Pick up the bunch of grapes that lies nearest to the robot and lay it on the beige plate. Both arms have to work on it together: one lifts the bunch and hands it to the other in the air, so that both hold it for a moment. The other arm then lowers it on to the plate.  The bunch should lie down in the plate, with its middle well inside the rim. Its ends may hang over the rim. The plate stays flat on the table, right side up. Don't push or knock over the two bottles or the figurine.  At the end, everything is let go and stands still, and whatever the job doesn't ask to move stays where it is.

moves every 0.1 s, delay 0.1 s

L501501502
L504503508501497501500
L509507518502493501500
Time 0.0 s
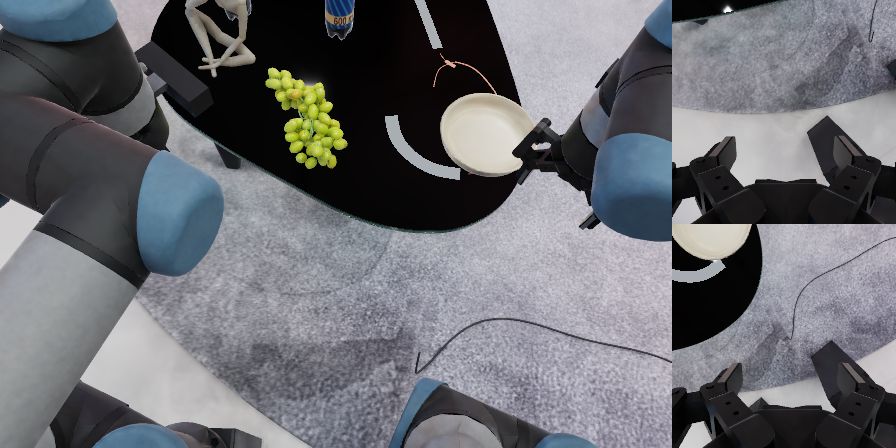C565 R570647325501600501574500433085 L447647326501600501574500432085

L515512530503488502500
L522517542504483503500
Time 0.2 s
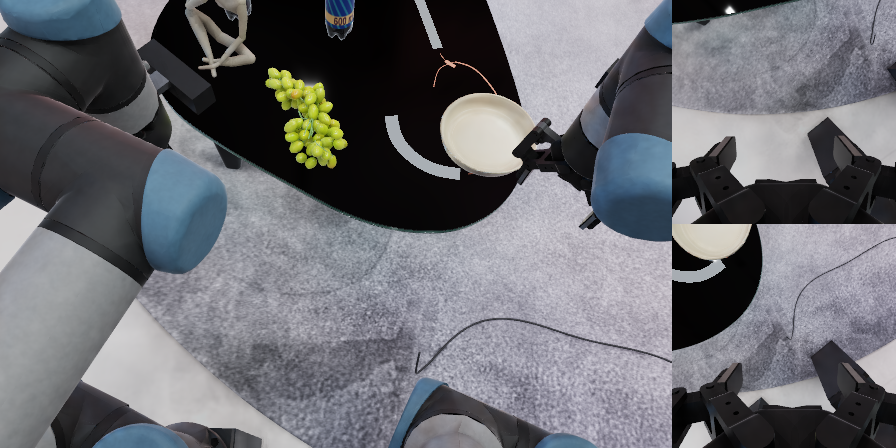C565 R570647325501600501574500433085 L448647328500600502575501434085

L529523553505479503500
L536530562506475504500
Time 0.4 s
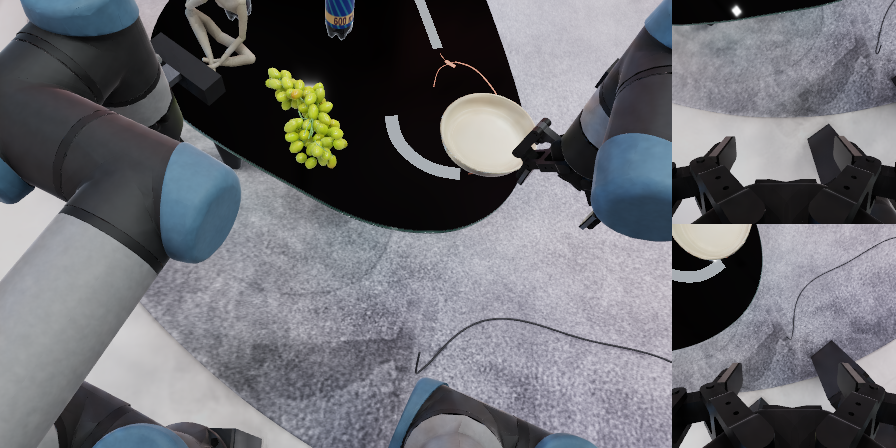C565 R570647325501600501574500433085 L450649332499600504579503439085

L542536569508471504500
L548543573509468503500
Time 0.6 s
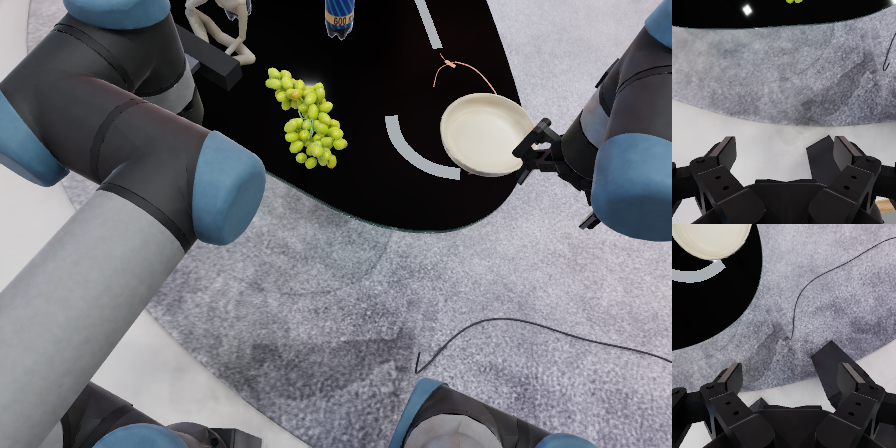C565 R570647325501600501574500433085 L454652340497600506585505447085

L554548575511466503500
L558554574512464501500
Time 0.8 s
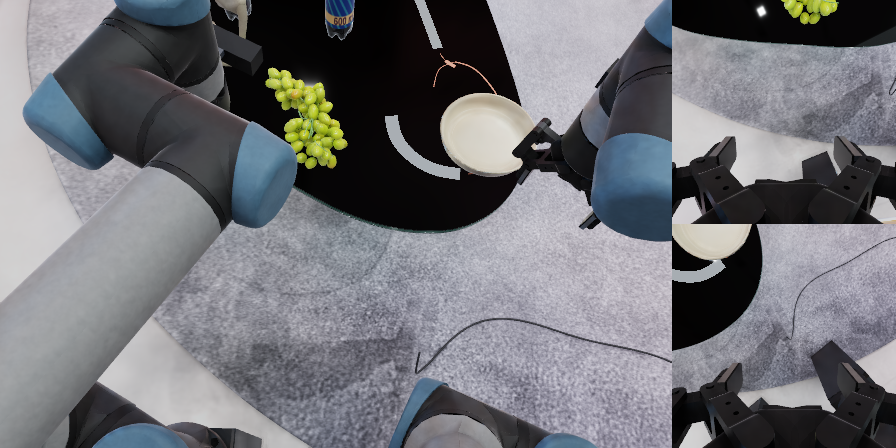C565 R570647325501600501574500433085 L460657348495599509591508459085

L561558572513464500500
L562562567513463499500
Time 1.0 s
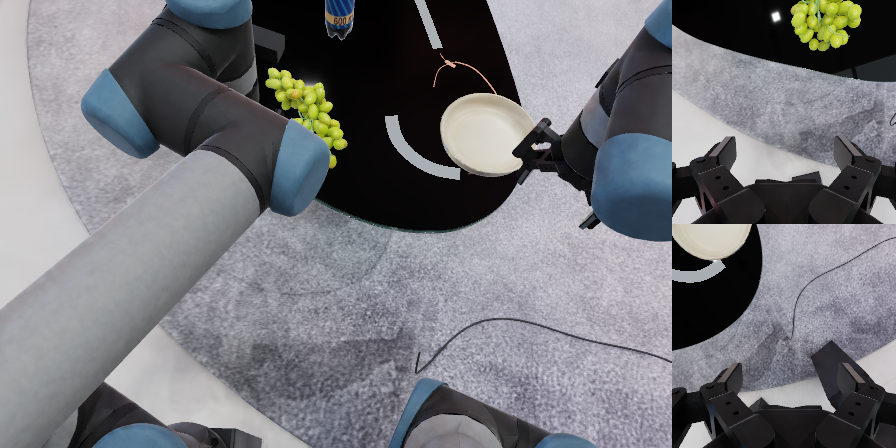C565 R570647325501600501574500433085 L466663357493599513596511473085

L562564562514464498500
L560565556514465497500
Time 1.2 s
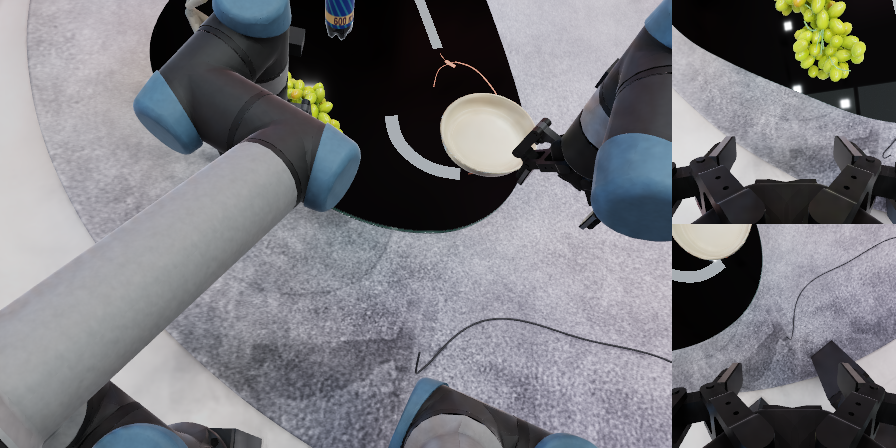C565 R570647325501600501574500433085 L474670366491598517599511489085

L558564549514467497500
L553561542513470496500
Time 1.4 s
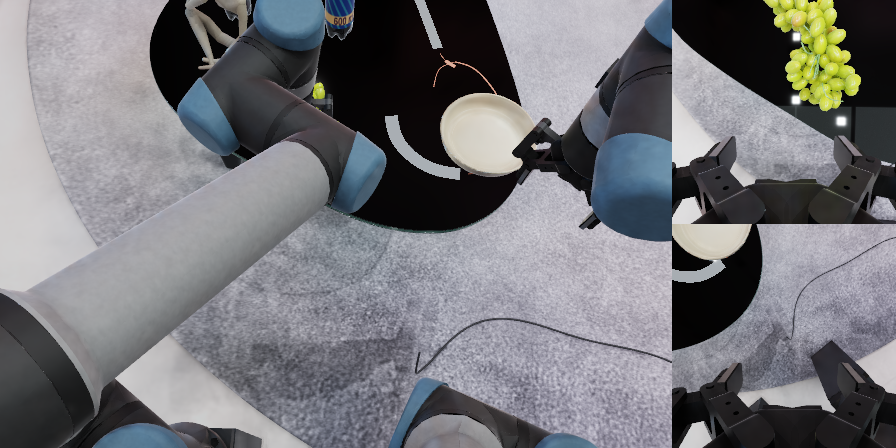C565 R570647325501600501574500433085 L481677373489597521599510505085

L548556534512473496500
L541549527510477496500
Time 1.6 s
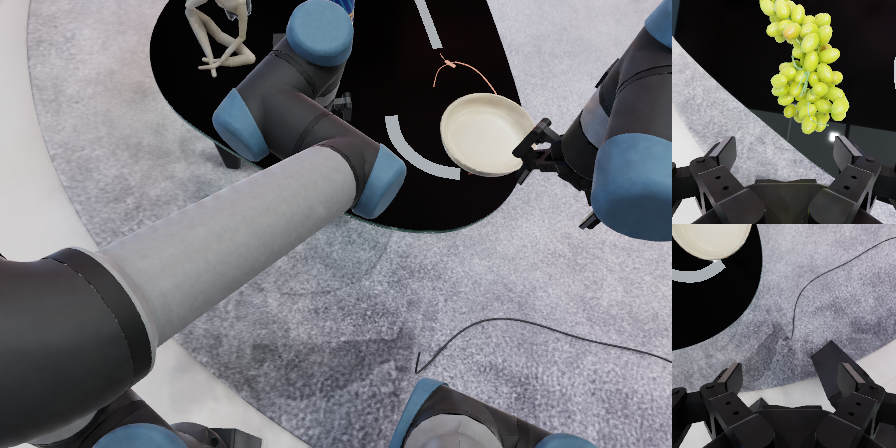C565 R570647325501600501574500433085 L488685378487596525598508518085

L533541520508481496500
L524531514506487497500
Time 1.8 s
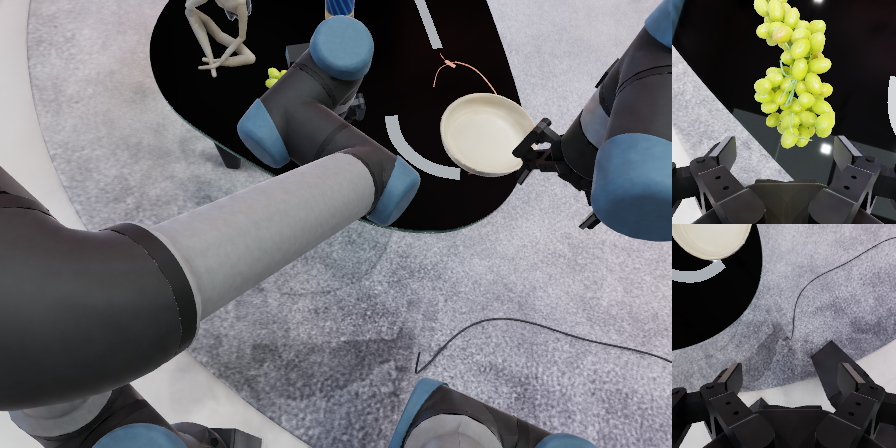C565 R570647325501600501574500433085 L493691382486595528596505528085

L515521508504492498500
L509513504502495499500
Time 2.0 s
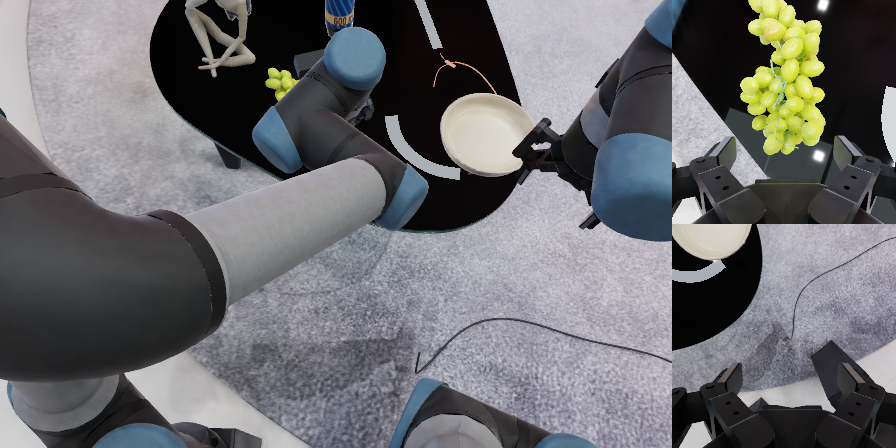C565 R570647325501600501574500433085 L496695384486594530594503535085

L505507502
L502504500
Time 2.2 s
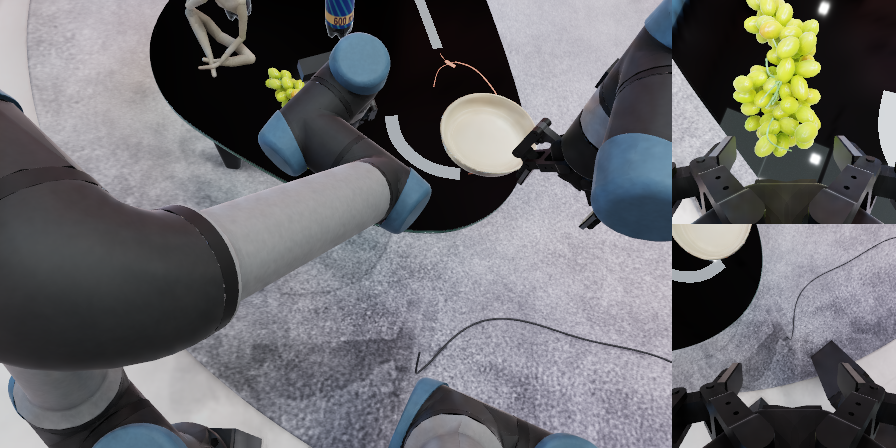C565 R570647325501600501574500433085 L498696384486594531593502537085

L501503500
L501502500
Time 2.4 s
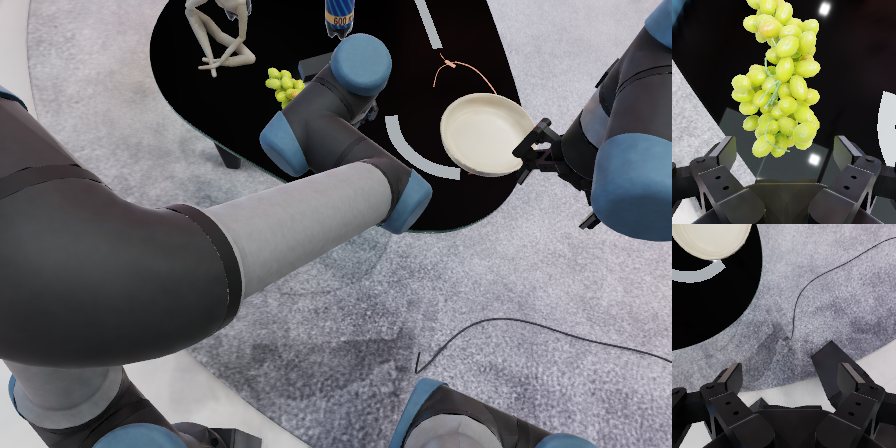C565 R570647325501600501574500433085 L498696385486594531593501538085

L500502500
hold
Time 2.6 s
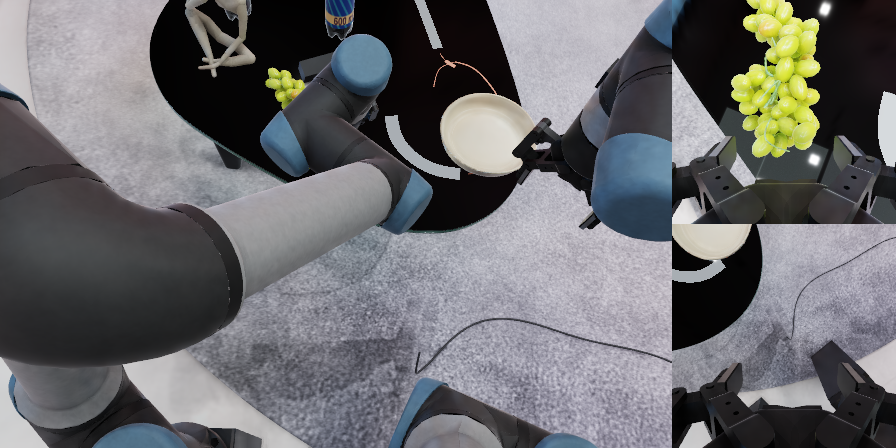C565 R570647325501600501574500433085 L498697385486594531593502538085

hold
hold
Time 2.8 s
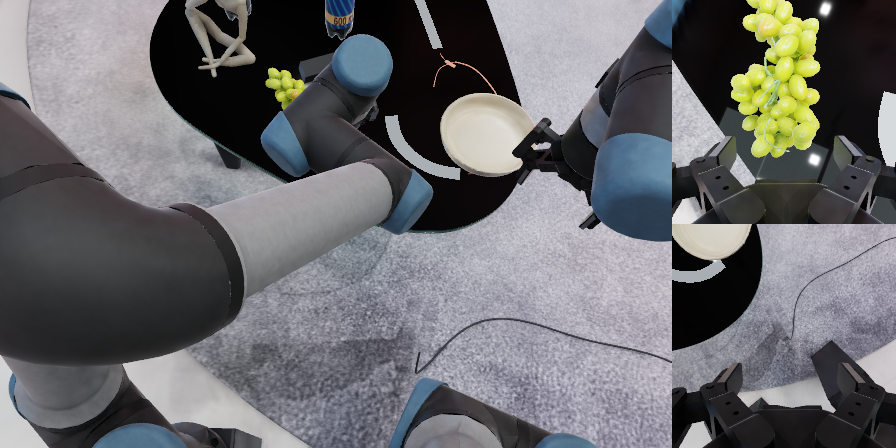C565 R570647325501600501574500433085 L498697385486594531593502538085

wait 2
L501505497
L501510494500502500500
L502515491
L500519494
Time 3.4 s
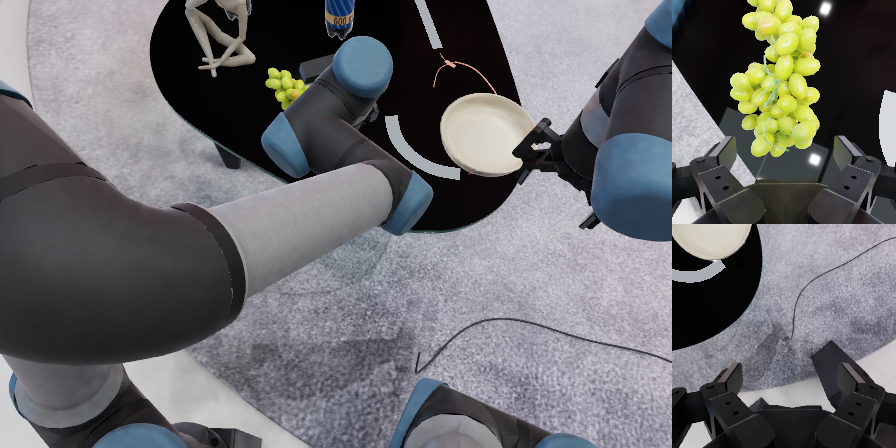C565 R570647325501600501574500433085 L498698384486594531593502537085

L499522497
L498523501
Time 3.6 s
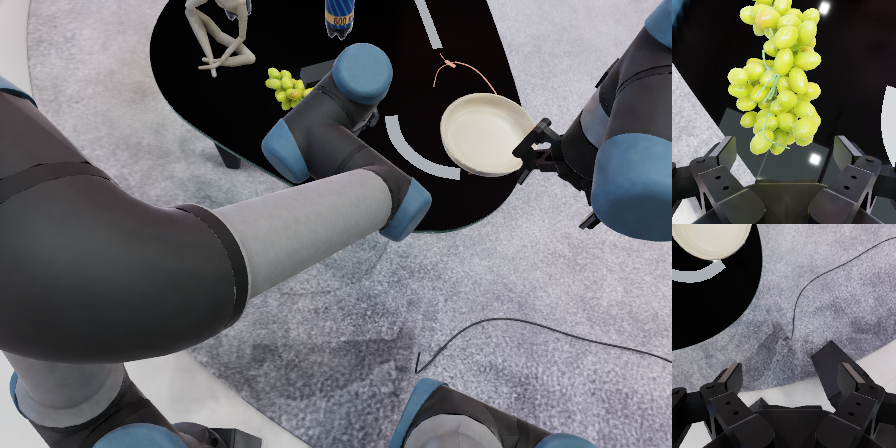C565 R570647325501600501574500433085 L498700383486594531593502537085

L497524503
L496525505
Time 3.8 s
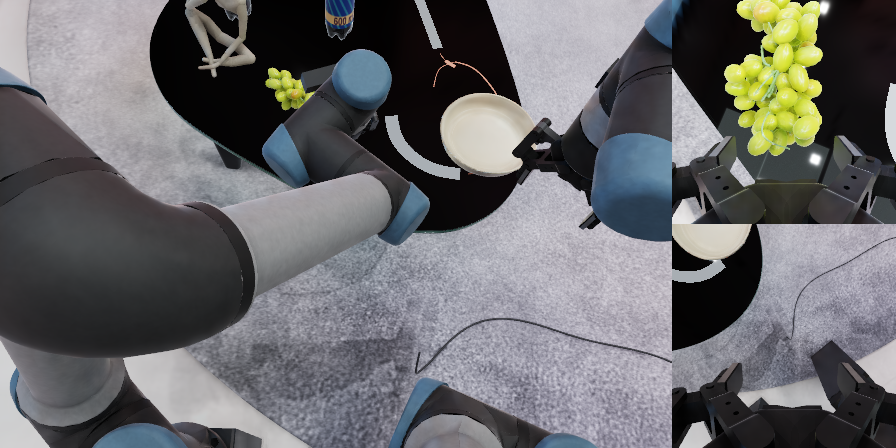C565 R570647325501600501574500433085 L498702383486594531593502536085

L495525506
L495524506
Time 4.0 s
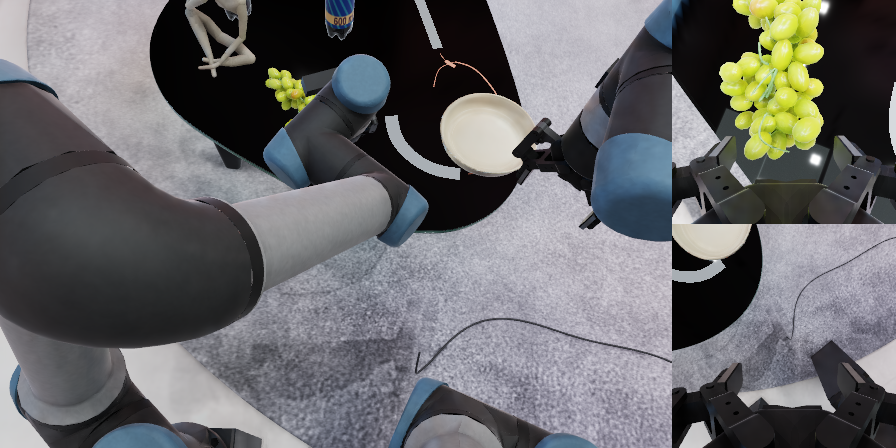C565 R570647325501600501574500433085 L498706384486594531593502536085

L494523506
L495519505
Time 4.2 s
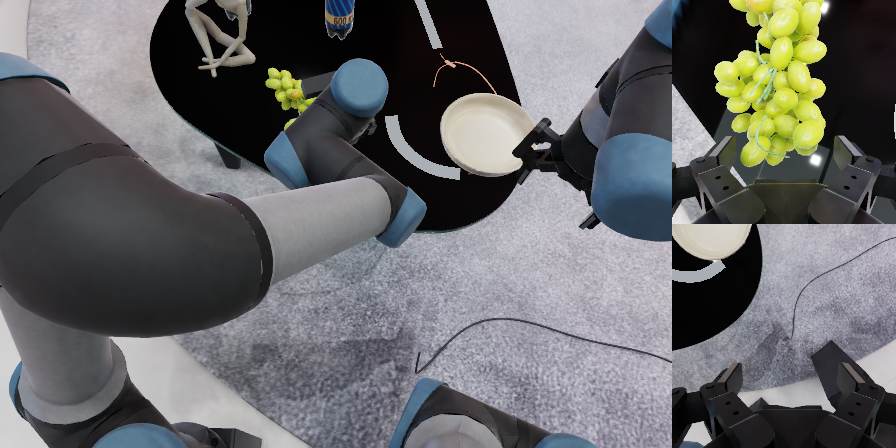C565 R570647325501600501574500433085 L498708385486594531593502536085

L495516504
L496511502
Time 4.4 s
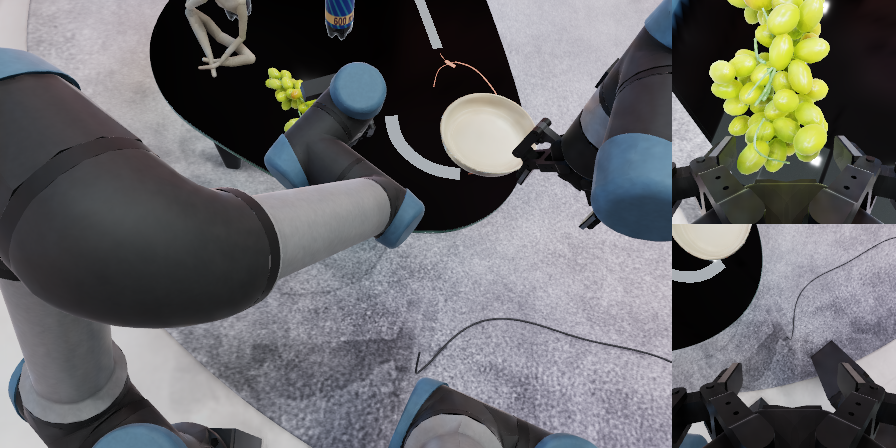C565 R570647325501600501574500433085 L498710386486594531593502536085

L496508501
L497505500500500499460
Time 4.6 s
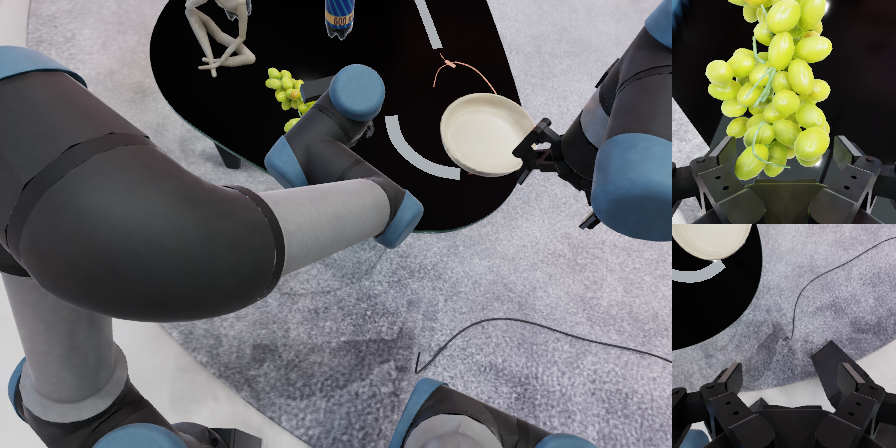C565 R570647325501600501574500433085 L497711386486594531593502536085

L497504500500500499460
L497503499500500499460
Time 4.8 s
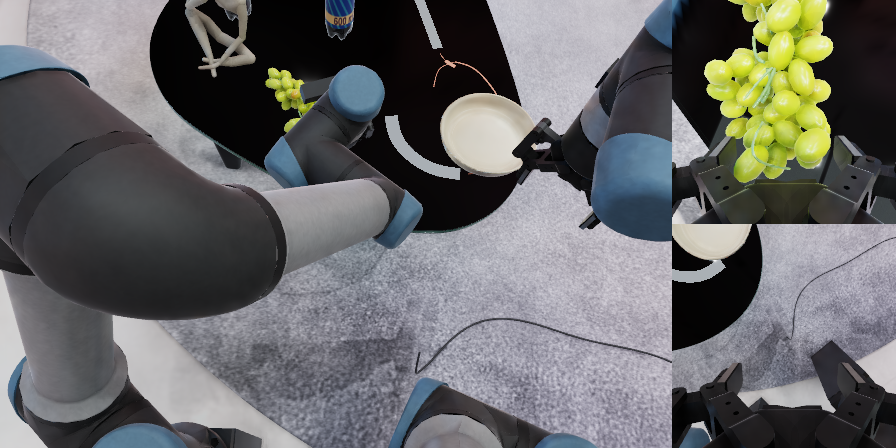C565 R570647325501600501574500433085 L497712386486594531593502536085

L497502499
L498502499499500500460
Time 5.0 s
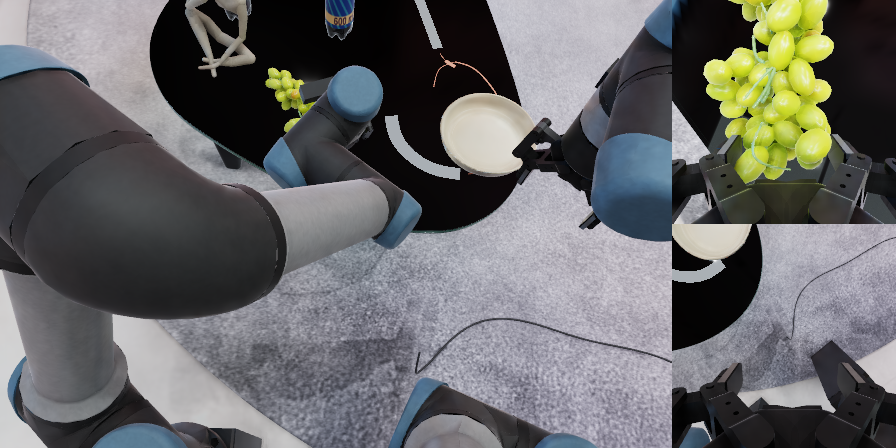C565 R570647325501600501574500433085 L497712386487594532593501536068

L498501499499500500460
L499501499499500500460
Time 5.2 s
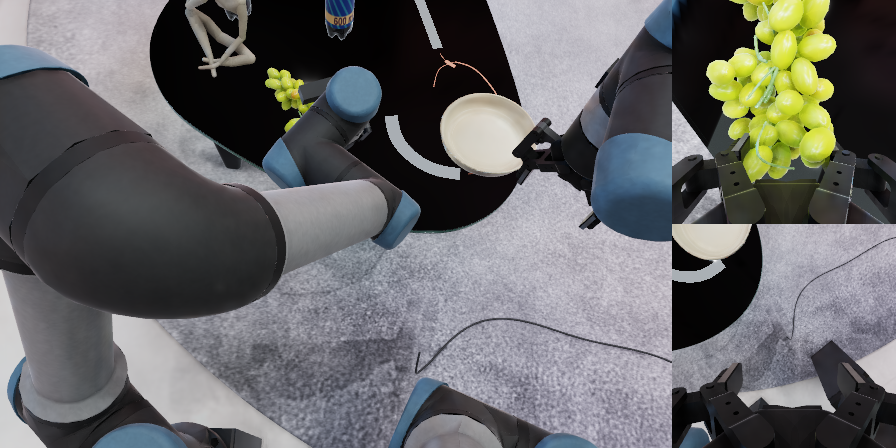C565 R570647325501600501574500433085 L497712386487594532593501536056

L499501499499500500460
L499495499499500500460
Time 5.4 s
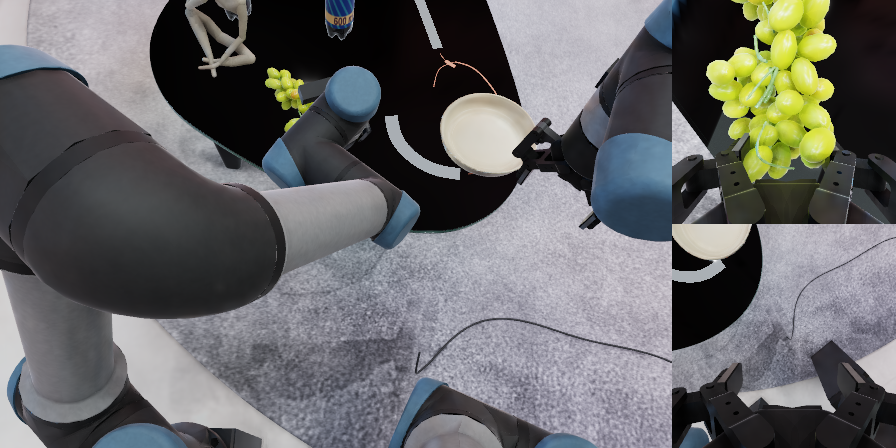C565 R570647325501600501574500433085 L497712386487594531593501536056

L499489499
L499483499
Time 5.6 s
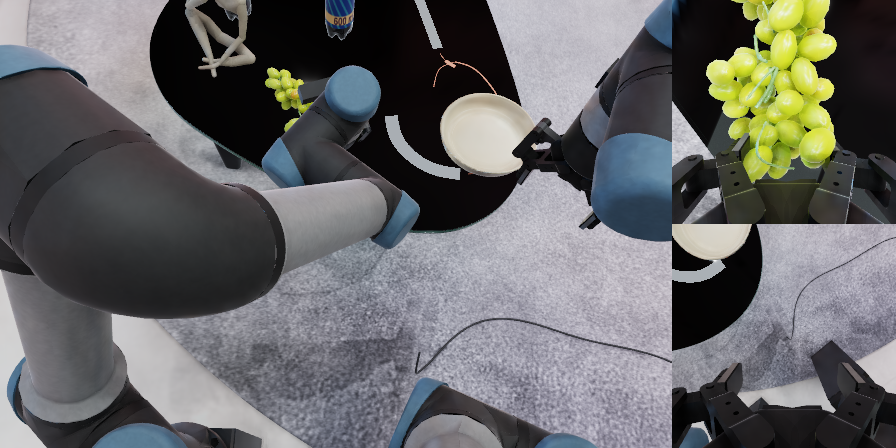C565 R570647325501600501574500433085 L497712386487594531593501536056

L500478500
L500474501
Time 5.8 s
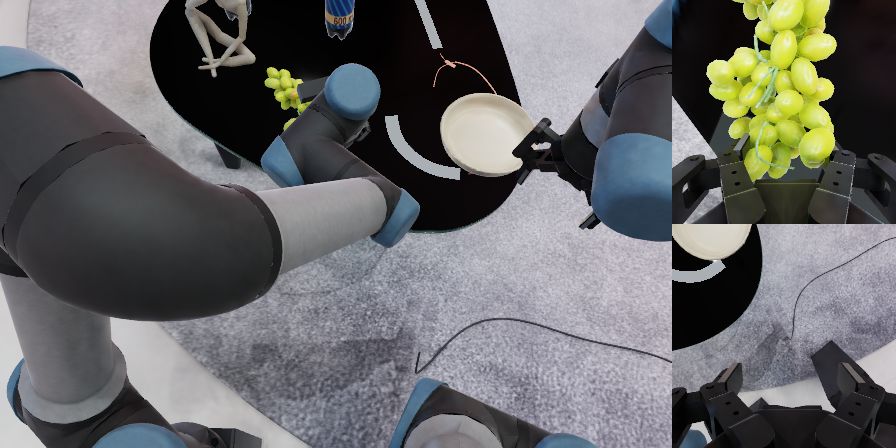C565 R570647325501600501574500433085 L497711386487594531593501536055

L501473502
L501477502
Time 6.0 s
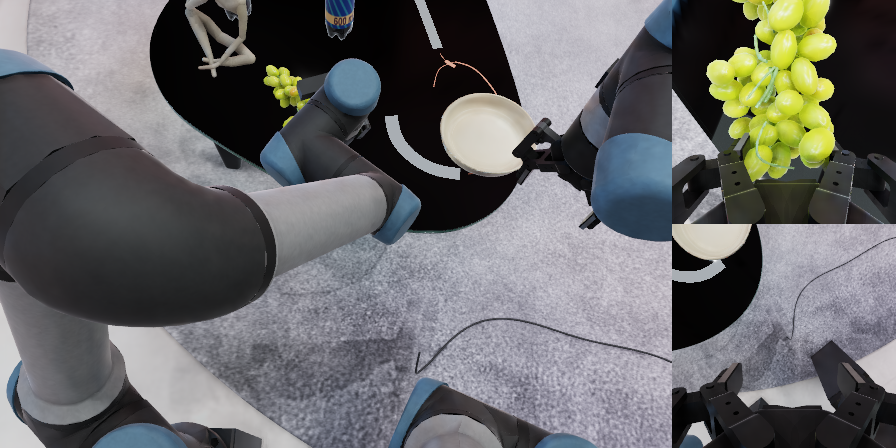C565 R570647325501600501574500433085 L496709386487594530593502536055

L502483502
L502488502
